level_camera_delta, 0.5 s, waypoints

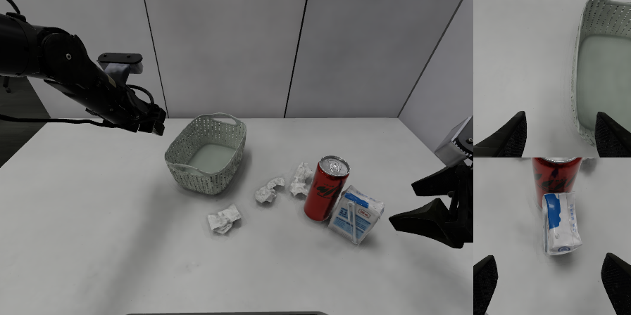R 257 278 205, -38 82 42, 72 -2 69, 78. L -182 277 393, 17 84 51, 97 -5 -24, 51. Camera 441, 0 68 74, 100 -1 0

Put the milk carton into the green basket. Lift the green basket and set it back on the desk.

R504515519499494504499 L517524514498502500499
